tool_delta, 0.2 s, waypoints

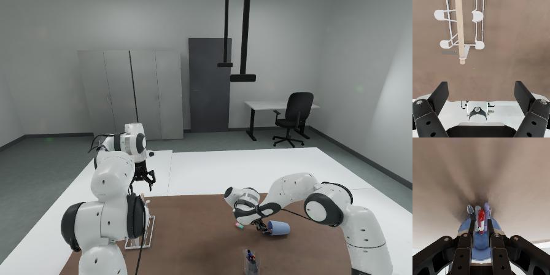R 339 938 975, 65 76 5, -2 -5 100, 21. L -324 639 903, 5 99 -15, 99 -3 13, 88. Camera 976, 0 36 93, 100 0 0

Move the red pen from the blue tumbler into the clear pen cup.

R508501509499501501499 L500500500500500500501
